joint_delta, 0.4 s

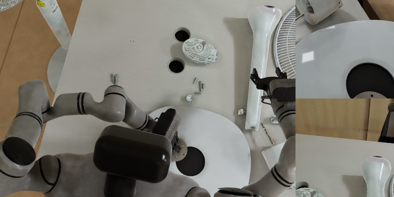R joints 9 113 -47 -115 -130 -88 149, 421 -330 220, 79 20 -58, 25 -97 1, 64. L joints -45 -113 134 98 119 65 -151, 162 -117 91, -15 -60 -79, -97 25 0, 6. Camera -5 -60 1253, 26 5 -97, 21 -98 0

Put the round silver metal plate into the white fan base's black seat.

L465510524491476474492494
